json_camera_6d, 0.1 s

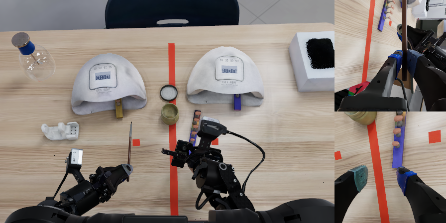R 56 94 826, -18 -14 97, 94 25 21, 36. L -85 128 740, 72 -38 59, 38 -50 -78, 6. Camera 867, -3 -41 -91
{"right": {"position": [0.056, 0.094, 0.826], "rotation": [0.278, -0.956, -0.091, 0.944, 0.254, 0.211], "gripper": 0.036}, "left": {"position": [-0.085, 0.128, 0.740], "rotation": [-0.586, -0.782, 0.212, 0.378, -0.495, -0.782], "gripper": 0.006}}

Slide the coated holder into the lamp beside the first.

{"right": {"position": [0.053, 0.096, 0.833], "rotation": [0.241, -0.962, -0.131, 0.965, 0.223, 0.135], "gripper": 0.036}, "left": {"position": [-0.087, 0.127, 0.740], "rotation": [-0.582, -0.788, 0.202, 0.389, -0.487, -0.782], "gripper": 0.000}}
